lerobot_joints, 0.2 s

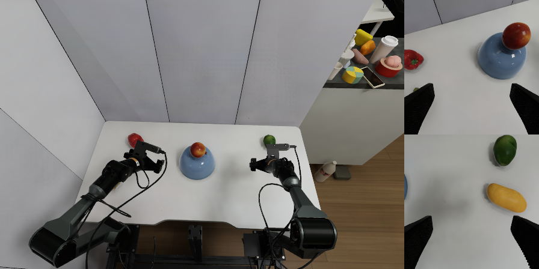R joints 0 73 -40 1 29 0, 307 -297 181, 52 5 -85, 4 -100 -3, 99. L joints -24 60 -42 1 33 -3, 276 200 255, 63 -25 -74, -36 -93 1, 98. Camera -170 -36 1091, 57 3 -82, 4 -100 0
{"right_j1.pos": -0.2, "right_j2.pos": 72.7, "right_j3.pos": -40.1, "right_j4.pos": 0.8, "right_j5.pos": 29.1, "right_j6.pos": -0.3, "right_grip.pos": 99, "left_j1.pos": -23.9, "left_j2.pos": 59.8, "left_j3.pos": -41.9, "left_j4.pos": 1.2, "left_j5.pos": 33.2, "left_j6.pos": -2.7, "left_grip.pos": 99}

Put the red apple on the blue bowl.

{"right_j1.pos": -0.2, "right_j2.pos": 72.7, "right_j3.pos": -40.1, "right_j4.pos": 0.8, "right_j5.pos": 29.1, "right_j6.pos": -0.3, "right_grip.pos": 100, "left_j1.pos": -24.0, "left_j2.pos": 59.5, "left_j3.pos": -41.9, "left_j4.pos": 1.0, "left_j5.pos": 33.0, "left_j6.pos": -2.4, "left_grip.pos": 100}
